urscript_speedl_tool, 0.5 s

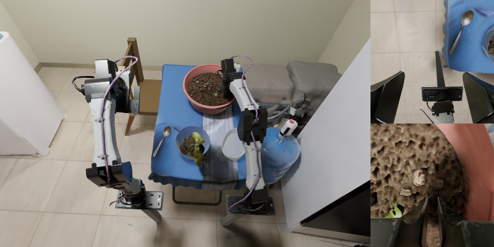R 230 885 751, 19 78 60, 96 -1 -28, 13. L -238 671 466, 4 88 48, 100 -1 -7, 87. Camera 988, 0 86 52, 100 0 0

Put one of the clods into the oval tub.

speedl(in_tool([0.033, 0.016, -0.109, 0.05, -0.02, -0.06]), a=5) # right
rq_move(255) # right
speedl(in_tool([0.000, 0.000, 0.000, 0.00, 0.00, 0.00]), a=5) # left
rq_move(0) # left
